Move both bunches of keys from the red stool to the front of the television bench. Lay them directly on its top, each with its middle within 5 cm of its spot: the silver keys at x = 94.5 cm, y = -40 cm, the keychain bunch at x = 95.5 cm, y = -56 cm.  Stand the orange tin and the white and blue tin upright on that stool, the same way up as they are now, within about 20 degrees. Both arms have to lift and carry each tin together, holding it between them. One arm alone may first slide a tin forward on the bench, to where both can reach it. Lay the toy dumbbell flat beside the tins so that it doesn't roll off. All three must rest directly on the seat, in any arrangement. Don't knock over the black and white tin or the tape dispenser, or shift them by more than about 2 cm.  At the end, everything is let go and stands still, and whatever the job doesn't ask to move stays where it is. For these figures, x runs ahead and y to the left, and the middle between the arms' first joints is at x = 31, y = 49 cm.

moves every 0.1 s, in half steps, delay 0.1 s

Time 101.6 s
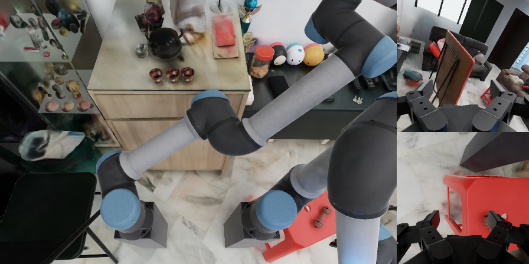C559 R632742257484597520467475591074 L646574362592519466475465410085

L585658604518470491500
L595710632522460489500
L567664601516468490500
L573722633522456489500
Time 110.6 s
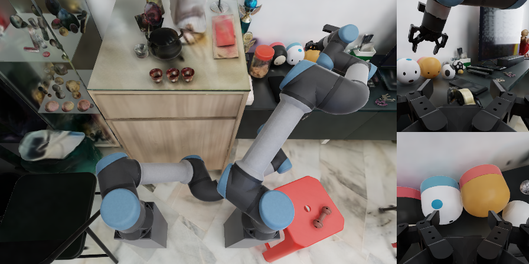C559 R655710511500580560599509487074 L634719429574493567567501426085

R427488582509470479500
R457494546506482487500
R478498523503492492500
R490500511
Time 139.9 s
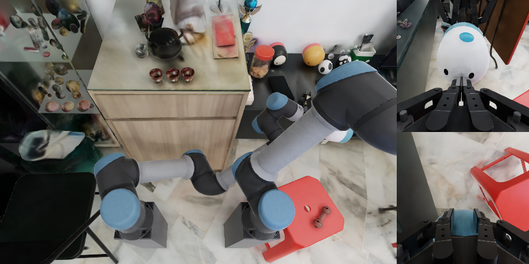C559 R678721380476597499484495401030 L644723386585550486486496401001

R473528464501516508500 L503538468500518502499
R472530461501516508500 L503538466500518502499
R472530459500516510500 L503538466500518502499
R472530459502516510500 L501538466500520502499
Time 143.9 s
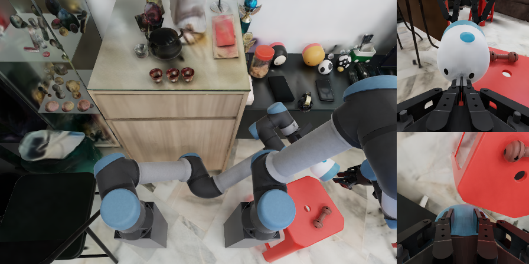C559 R659745334471592528428498430030 L636747359562550439430498428001

R458520471505514507500 L489518454498518500499
R458520471505514507500 L487518451498518500499
R458520471505514507500 L487518451498518500499
R458520471505514507500 L487518451498518500499
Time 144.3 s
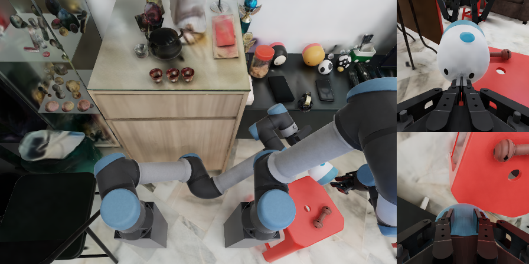C559 R656747330472591531424498435030 L634749356558550435426498433001

R459520476505512507500 L489516456498516500499
R459518476505512507500 L487516455498516500499
R459518476505512507500 L487516455498516500499
R458518473505512507500 L485514453498516500499
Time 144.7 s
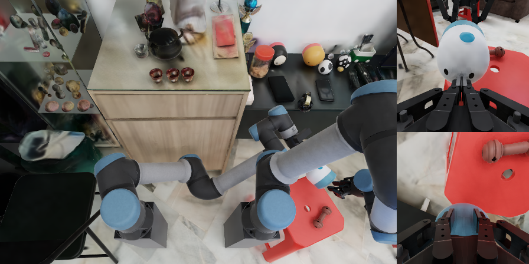C559 R653749325472590534420498440030 L632751353553550432422498438001

R456518473505512507500 L483514453498516500499
R456518473505512507500 L483514451498516500499
R456516473505512505500 L483514451498516500499
R456516473505512505500 L483516451498516500499
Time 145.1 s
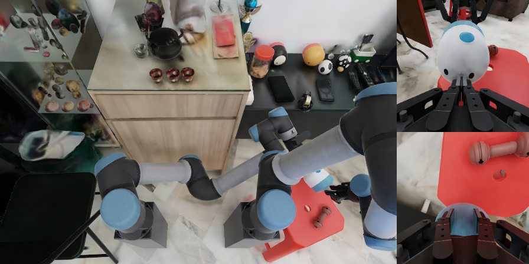C559 R649751321473589536417498444030 L630753349550549429419498442001

R459514477505512505500 L485514455498514500499
R459514477505512505500 L485514455498514500499
R457514477505512505500 L483512455498514500499
R457514477505512505500 L481512453498514500499
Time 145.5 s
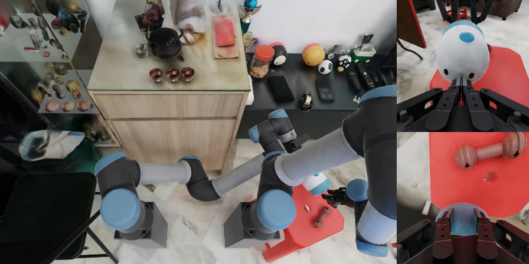C559 R646752317474589538415498448030 L628754346547549427416498446001

R455512475505512505500 L481512453498514502499
R455512475505510505500 L479512450500514502499
R455512475505510505500 L479510450500516502499
R455512475505510505500 L479512450500516500499
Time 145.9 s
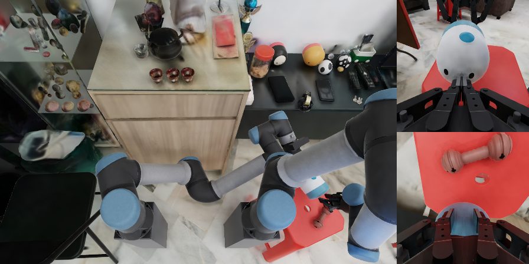C559 R642753313476588540412498452030 L626755343543550425414498450001

R457512479505510505500 L481510455498514500499
R457512479505510505500 L481510455498514500499
R457510477505510505500 L481510453498514500499
R455510477505510505500 L479510452500514502499
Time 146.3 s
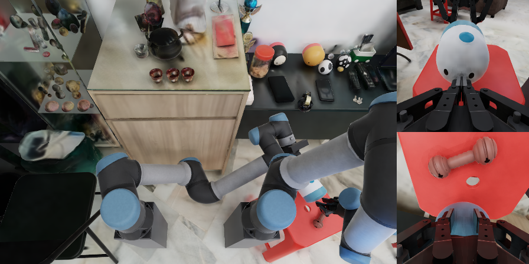C559 R638754309477588543410498456030 L623756340539550423411498454001

R455510477505510505500 L479508450500514502499
R457510477505510505500 L479508452500512502499
R459508479505510505500 L481508455500512502499
R460508484504508503500 L482508457500512502499
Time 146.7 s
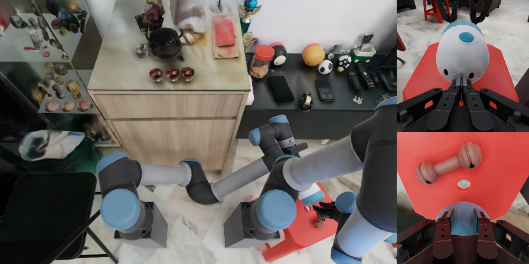C559 R634755305479587545408498460030 L621757336535550421409498459001

R464508486504508503500 L484508459500510500499
R465508489504506503500 L484508461500510500499
R469506491503506505500 L487508464500508500499
R471506493505506505500 L487508466500508500499
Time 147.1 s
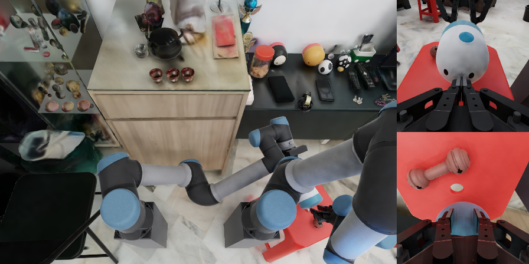C559 R631756302480587546407498463030 L619758333532551420408498461001

R472504496505504505500 L489506468500508502499
R474504498506504503500 L491506468500508502499
R474504498504504503500 L490506470500506502499
R476504500504504503500 L492506471500506502499
